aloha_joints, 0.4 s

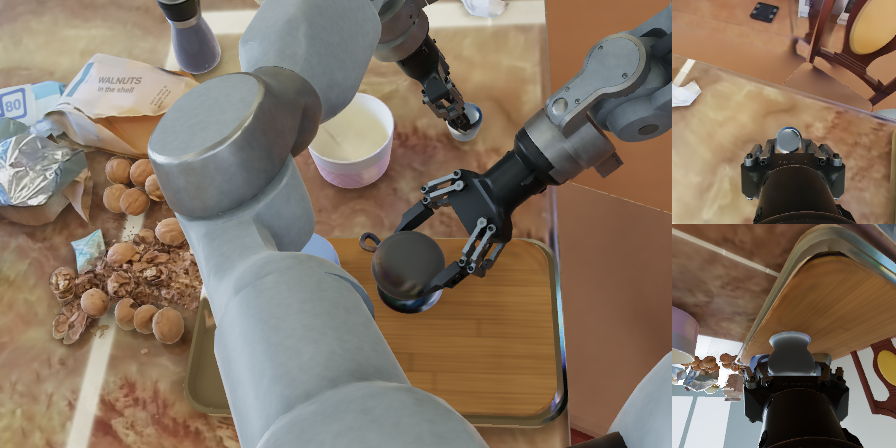R joints -153 -72 67 89 -102 -20 21, 406 106 83, -9 82 -56, -99 -11 0, 74. L joints -2 -82 51 -35 -14 18 67, 623 -38 38, -2 -41 -91, -100 5 0, 41. Camera -42 226 853, 56 -6 -82, -27 -96 -11
[-0.038, -1.425, 0.892, -0.608, -0.248, 0.319, 1.175, 0.41, -2.667, -1.249, 1.177, 1.553, -1.782, -0.352, 0.362, 0.72]

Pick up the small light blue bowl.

[-0.050, -1.406, 0.887, -0.644, -0.250, 0.341, 1.184, 0.00, -2.667, -1.249, 1.177, 1.553, -1.782, -0.352, 0.362, 0.97]
